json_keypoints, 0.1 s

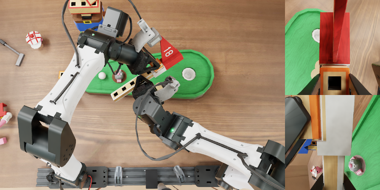R 300 30 172, 87 27 -41, -28 -40 -87, 16. L 342 -11 207, 0 -76 -65, -81 -39 45, 31. Camera 32 22 907, 28 1 -96, -1 -100 -1
{"right": {"points": [195.3, -1.8, 220.2, 305.2, 37.5, 187.2, 295.1, 23.4, 156.0]}, "left": {"points": [341.1, 80.4, 284.9, 321.2, -20.7, 218.5, 362.1, -1.1, 195.8]}}

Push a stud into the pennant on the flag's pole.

{"right": {"points": [195.1, -1.9, 220.1, 303.2, 34.8, 181.4, 296.9, 26.0, 161.8]}, "left": {"points": [346.6, 83.2, 285.2, 333.8, -15.9, 216.0, 365.0, -0.4, 198.9]}}
